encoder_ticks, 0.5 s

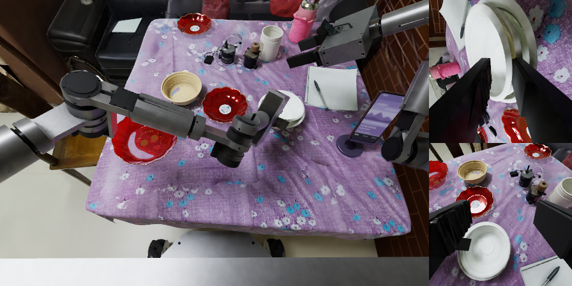R joints 150 -76 -56 -89 45 110 -41, 655 -229 221, 39 64 -66, 85 -53 -2, 72. L joints -6 104 9 -62 -34 56 2, 555 -186 76, 58 -45 -68, -54 42 -73, 23. Base. Head 0 62. Camera 174 2 602, 47 0 -88, 0 -100 -1
3749,1184,1407,1035,2555,3304,1583,72,1981,3235,2145,1340,1657,2682,2075,23,0,0,2048,2052,2753

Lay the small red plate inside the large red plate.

3749,1184,1407,1035,2555,3304,1583,72,1962,3205,2153,1252,1658,2721,2034,36,0,0,2048,2051,2752
